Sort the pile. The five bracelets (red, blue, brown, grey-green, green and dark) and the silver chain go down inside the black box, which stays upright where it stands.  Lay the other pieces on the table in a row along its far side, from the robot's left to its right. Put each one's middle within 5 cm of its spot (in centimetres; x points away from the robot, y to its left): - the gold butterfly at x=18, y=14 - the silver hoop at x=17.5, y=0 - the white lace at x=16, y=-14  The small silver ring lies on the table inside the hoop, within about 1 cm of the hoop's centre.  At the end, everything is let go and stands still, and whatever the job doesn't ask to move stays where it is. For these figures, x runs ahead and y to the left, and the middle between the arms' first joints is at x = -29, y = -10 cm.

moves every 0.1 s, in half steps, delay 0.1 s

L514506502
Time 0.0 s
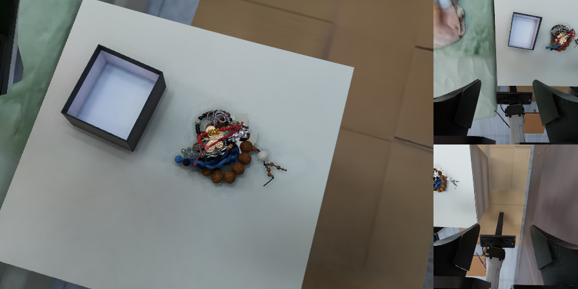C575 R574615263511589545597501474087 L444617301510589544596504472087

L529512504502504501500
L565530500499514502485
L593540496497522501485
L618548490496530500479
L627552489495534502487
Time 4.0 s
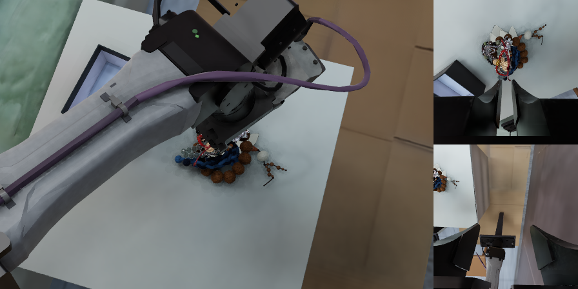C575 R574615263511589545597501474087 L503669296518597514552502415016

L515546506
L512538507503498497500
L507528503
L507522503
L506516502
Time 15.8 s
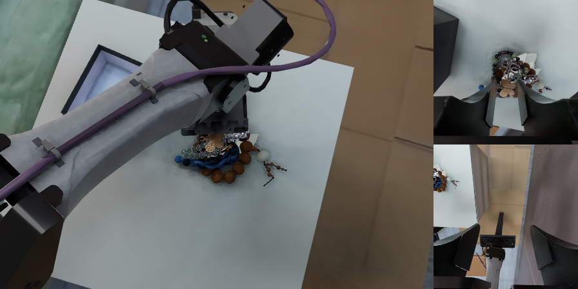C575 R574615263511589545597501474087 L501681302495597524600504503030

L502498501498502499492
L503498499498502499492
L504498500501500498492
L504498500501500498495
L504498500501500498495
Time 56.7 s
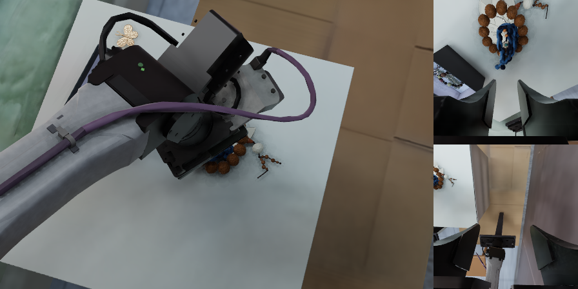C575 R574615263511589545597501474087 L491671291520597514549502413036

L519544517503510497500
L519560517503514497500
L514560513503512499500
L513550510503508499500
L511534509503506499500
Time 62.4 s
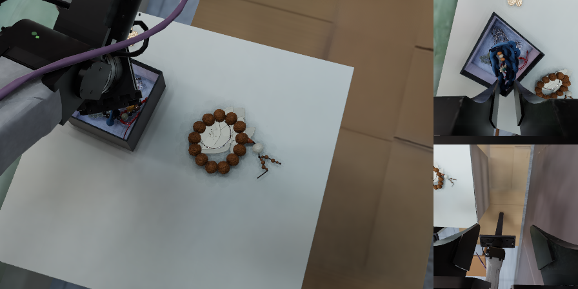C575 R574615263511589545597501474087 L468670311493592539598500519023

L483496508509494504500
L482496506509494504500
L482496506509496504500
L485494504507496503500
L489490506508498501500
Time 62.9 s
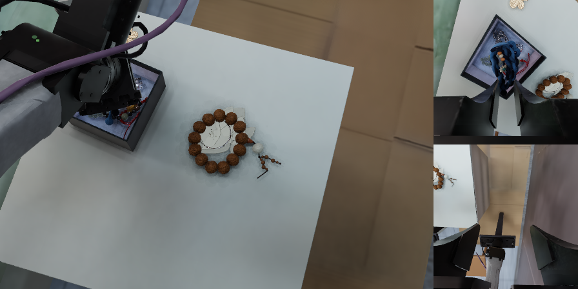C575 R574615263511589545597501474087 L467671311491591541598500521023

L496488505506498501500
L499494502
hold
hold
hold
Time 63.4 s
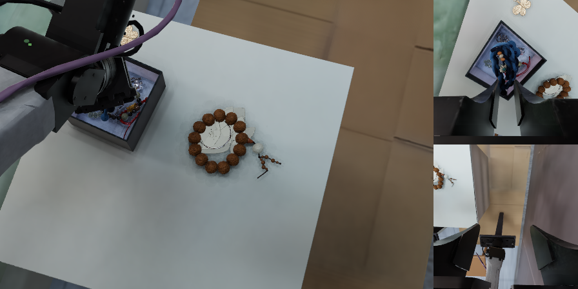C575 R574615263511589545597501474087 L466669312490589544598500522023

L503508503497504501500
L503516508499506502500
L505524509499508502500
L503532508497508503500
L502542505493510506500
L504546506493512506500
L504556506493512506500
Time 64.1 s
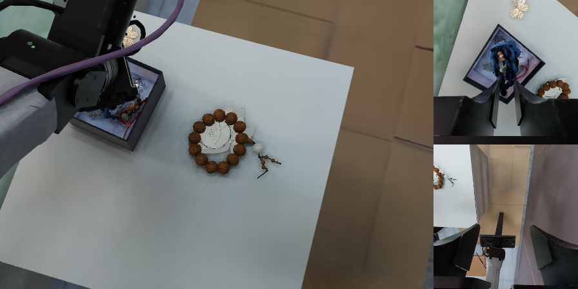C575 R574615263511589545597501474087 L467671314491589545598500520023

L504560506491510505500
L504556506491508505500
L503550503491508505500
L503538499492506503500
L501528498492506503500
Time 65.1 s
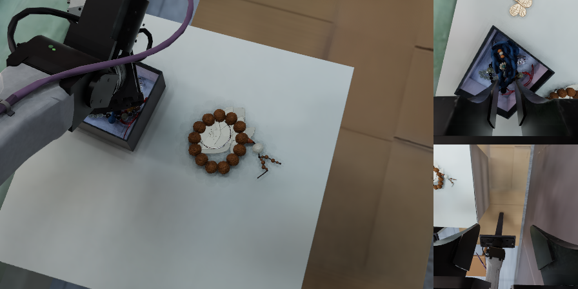C575 R574615263511589545597501474087 L467679314490590543598503518030

L503510497
L503502499
L503502497
L502502496
L502502496
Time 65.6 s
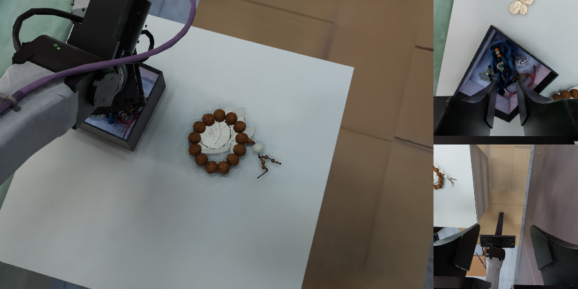C575 R574615263511589545597501474087 L467681314489590542599504516032

L502502496
L502502496
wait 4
L501484498498502499500
L500470496
L503436493496514500500
L508400492493528501500
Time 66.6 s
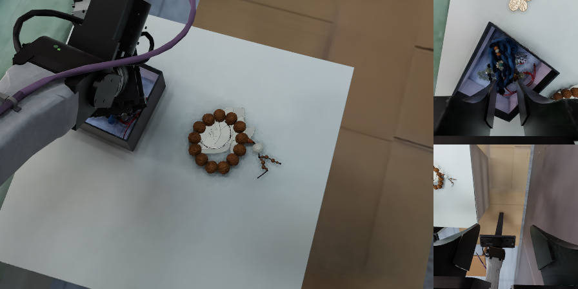C575 R574615263511589545597501474087 L467681313490591540599504514032

L532390481492546499500
L553398464490560498500
L578434431484568502500
L601462413481574505500
L610480406481576505500
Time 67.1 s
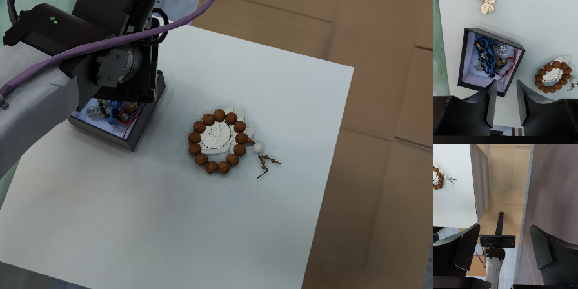C575 R574615263511589545597501474087 L476668311502592538599503486032

L610488410482574506500
L607498418483570508500
L611508419483570510500
L591522439487558510500
L572532459491548507500
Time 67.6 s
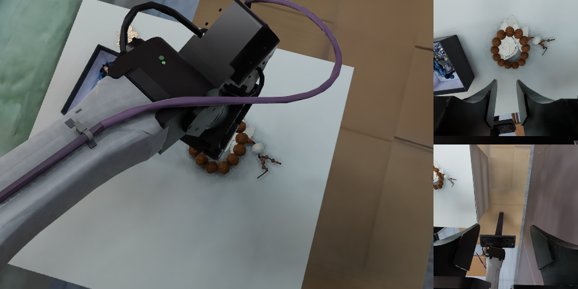C575 R574615263511589545597501474087 L500668294515596525580503441032

L535534480493526506500
L517528496494512504500
L511512505
L509502504
L507496503
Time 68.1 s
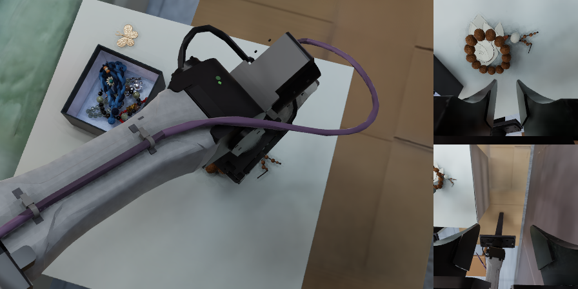C575 R574615263511589545597501474087 L506675289514597518570504429032

L506496502
L506496502
L506496502
L506496502
L506496502
L504494502
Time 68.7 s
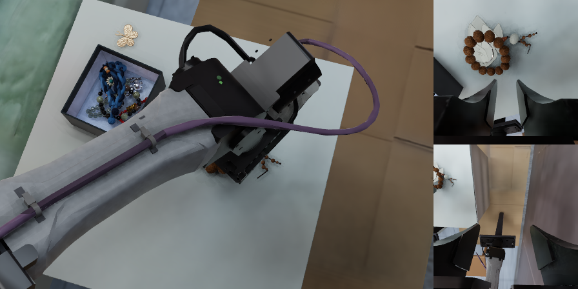C575 R574615263511589545597501474087 L506675289514597518570503428032

L502496501
hold
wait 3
L504510506503500499500
L510522513504500495500
L512544518
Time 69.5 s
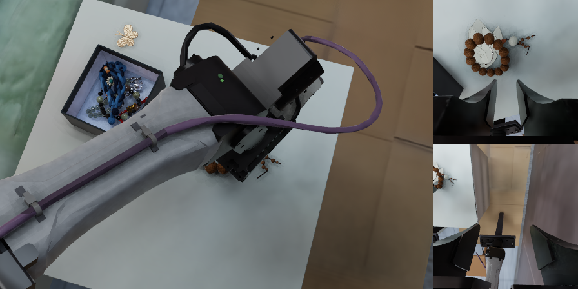C575 R574615263511589545597501474087 L507675290515597518570503428032

L511566520
L504572515
L498566510499498502500
L499550508499498502500
L498540506
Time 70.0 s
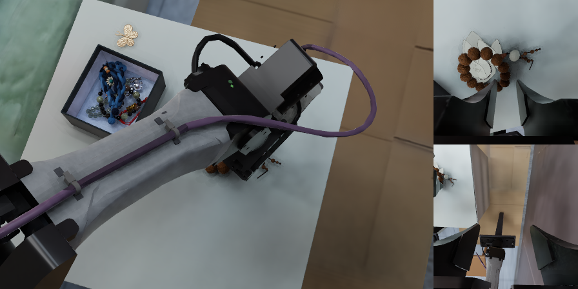C575 R574615263511589545597501474087 L509685292515597518569503428032

L495530502
L491522501
L491516501
L489516500
L490516498
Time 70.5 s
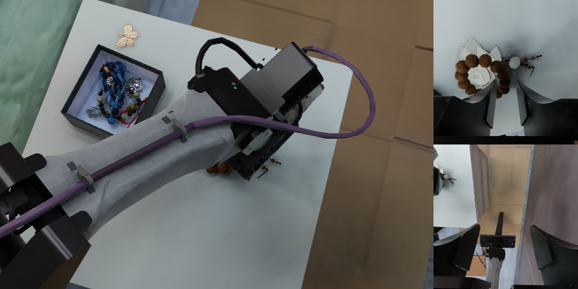C575 R574615263511589545597501474087 L510687293516597519569503428032

L488516497
L490512498499500502468
L496506500499500502468
L499502502500500500484
L499500502500500500484
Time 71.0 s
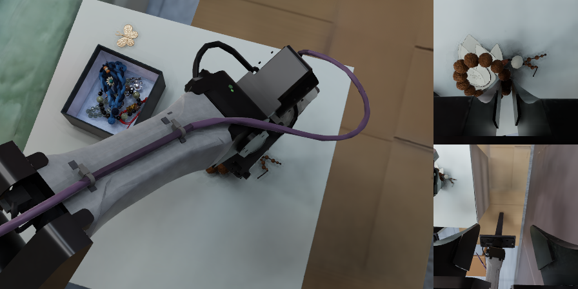C575 R574615263511589545597501474087 L509688292515597518570502428017

L499500502500500500484
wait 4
L498488499
L496476498499500502490
L494442498496492498490
L494408499495484496490
L481374509492466488490
L468352513492452479490
L444356519488440471490
L429368524488436467490
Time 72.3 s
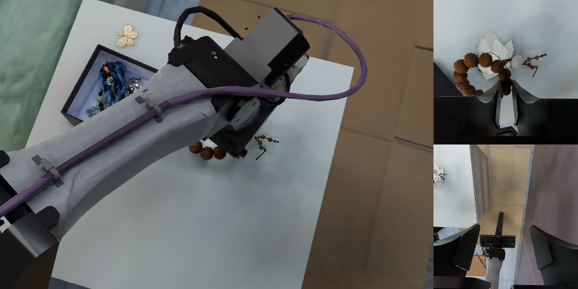C575 R574615263511589545597501474087 L506676297517597518580497439017

L410400533491438466490
L398424541493442466490
L389448546496448468490
L389460550500452470490
L416480542506460472490
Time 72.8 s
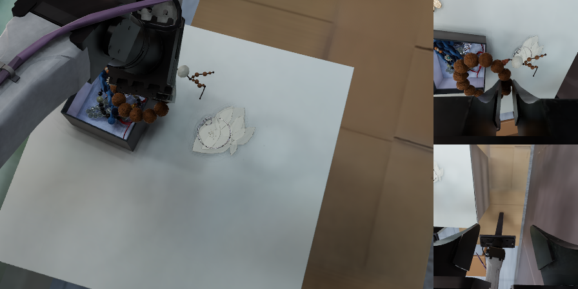C575 R574615263511589545597501474087 L483664310524594522595481477017

L445492537511464474490
L481500514511480481490
L504500502508490486490
L517484501509498489490
L517478501508498491490
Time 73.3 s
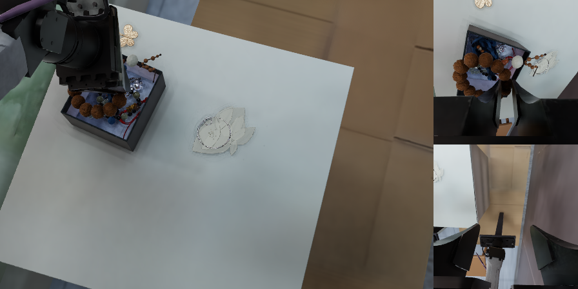C575 R574615263511589545597501474087 L470670314526593526597474496017

L520478500506500492490
L520478500506500492490
L520478500506500492490
L518478499506498492490
L513480499506498492490
L512480498505500493490
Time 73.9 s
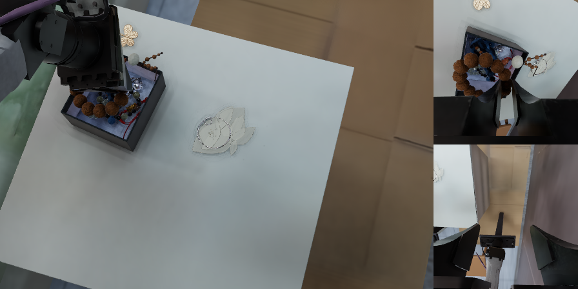C575 R574615263511589545597501474087 L471669314528592527596472496017

L509484499
L504490500
L502496501
hold
hold
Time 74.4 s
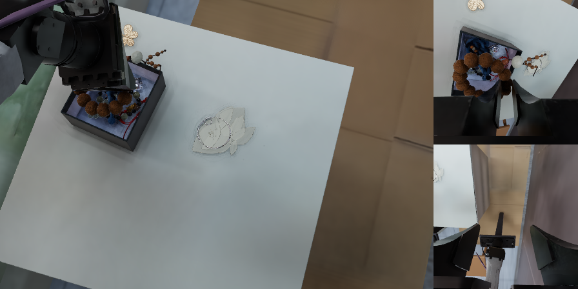C575 R574615263511589545597501474087 L472667314530591529595470496017

L502504501
L506510501503502499490
L506518501
L504526500
L502528501499502497490
L502528501
L500530496
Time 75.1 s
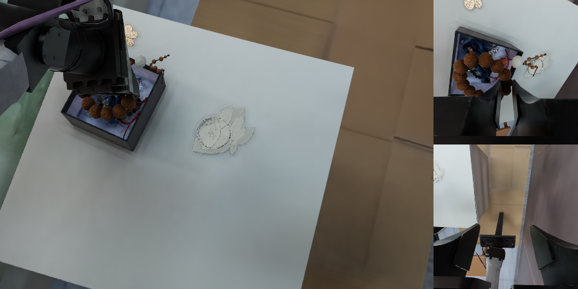C575 R574615263511589545597501474087 L473670314531590529595469494017

L498534490496500500490
L497528492
L498516499
L499512502
L498512499
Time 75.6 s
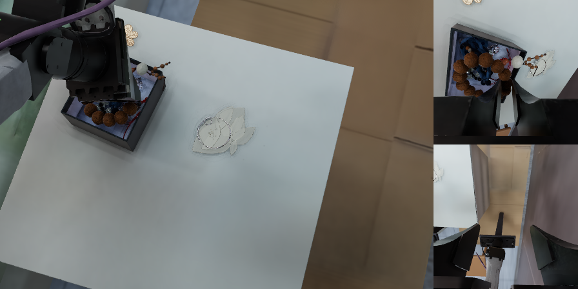C575 R574615263511589545597501474087 L473673313532590529595469494017

L498512499497500501514
L499512497497500503509
L499512497497500503507
L497512497
L496510498
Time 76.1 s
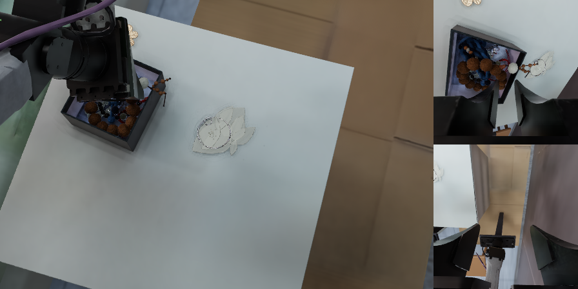C575 R574615263511589545597501474087 L473673313532590529595469494026

L497510497
L496510498
L496510498
L498508499
L498504499
hold
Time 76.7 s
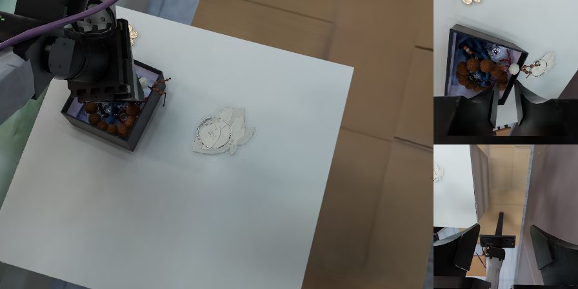C575 R574615263511589545597501474087 L473674313531591528595469495025

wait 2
L497486497
L495470496499500502500
L501456492499512508500
L509440493498524514500
L535446489501540522500
L552468475499550528500
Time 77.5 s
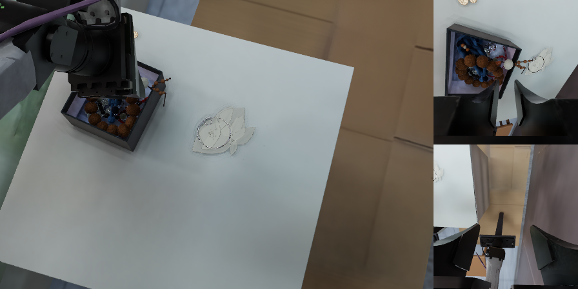C575 R574615263511589545597501474087 L476667313530592527595473486025

L566498457498556534500
L573508451499556537500
L563512466505558539500
L552510481512558538500
L530516496514548532500
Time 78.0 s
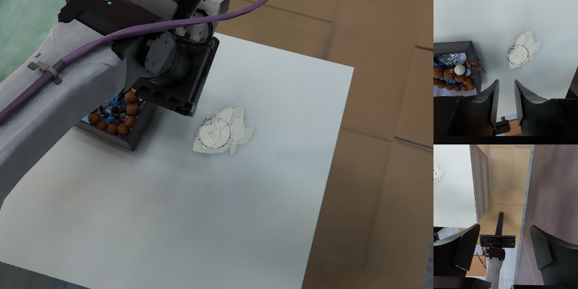C575 R574615263511589545597501474087 L494670305521596518586491450025

L518518503513540525500
L503522508508524517500
L499522513504512511500
L496512514504506506500
L497506512504504502500
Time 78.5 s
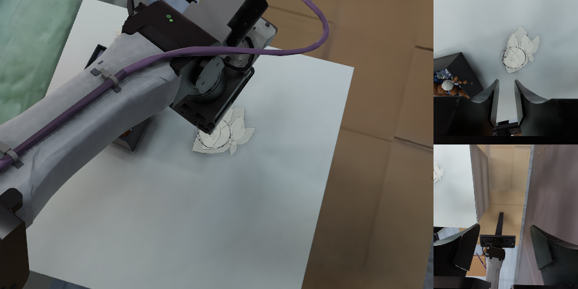C575 R574615263511589545597501474087 L496675303514598517578500437025

L498500510
L499498508
L497498507
L495498507
L498498506
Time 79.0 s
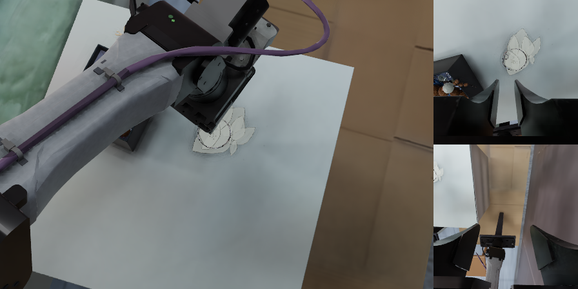C575 R574615263511589545597501474087 L497676304514597518577501436025

L498498506
L498498504
hold
hold
L507510509503508499500
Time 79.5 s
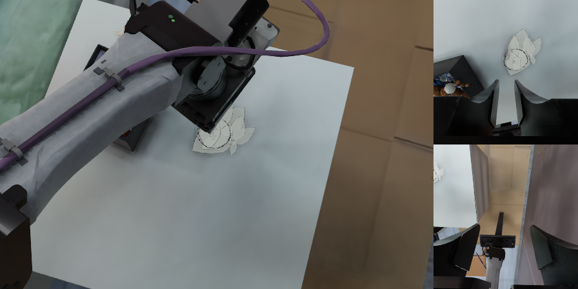C575 R574615263511589545597501474087 L497676304514597519576502435025

L513522516505518498500
L517544520505528498500
L520566519503534499500
L515568511498524499500
L514562504496514498500
